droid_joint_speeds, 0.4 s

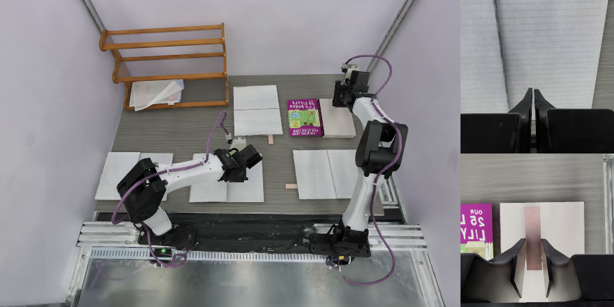R joints -6 127 99 -13 -4 -5, 582 -353 85, 76 1 -65, 1 -100 0, 17. L joints -55 92 60 -38 -22 -53, 222 57 68, 49 -4 -87, 2 -100 5, 0. Camera -154 23 949, 47 7 -88, 6 -100 -5

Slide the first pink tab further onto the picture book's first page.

[0.01, 0.03, -0.08, 0.10, 0.02, 0.02, 0.88, 0.00, 0.00, 0.00, 0.00, 0.00, 0.00, 1.00]
